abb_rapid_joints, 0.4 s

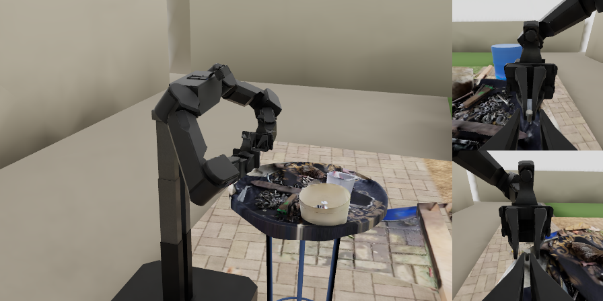R joints -53 48 99 -128 -47 2 -11, 329 12 130, 3 100 0, 100 -3 1, 6. L joints 41 -57 -80 125 47 -21 10, 328 35 135, -2 -100 0, -100 2 -1, 22. Torso joints 60. Base. Camera 799 -1735 790, -30 89 -34, 95 31 0
T_ROB_R: MoveAbsJ [-53.4,48.0,99.0,-128.0,-46.9,1.8,-11.4], vmax, fine, tool0;
T_ROB_R: g_MoveTo 5.7;
T_ROB_L: MoveAbsJ [41.4,-56.6,-79.5,125.5,46.7,-21.2,10.2], vmax, fine, tool0;
T_ROB_L: g_MoveTo 21.9;
Set_torso [60.0];
Set_base [0.0,0.0,0.0];

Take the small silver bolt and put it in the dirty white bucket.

T_ROB_R: MoveAbsJ [-56.0,53.9,98.7,-128.1,-54.9,5.9,-9.3], vmax, fine, tool0;
T_ROB_R: g_MoveTo 1.9;
T_ROB_L: MoveAbsJ [41.7,-58.8,-79.4,124.0,47.0,-25.4,11.3], vmax, fine, tool0;
T_ROB_L: g_MoveTo 23.4;
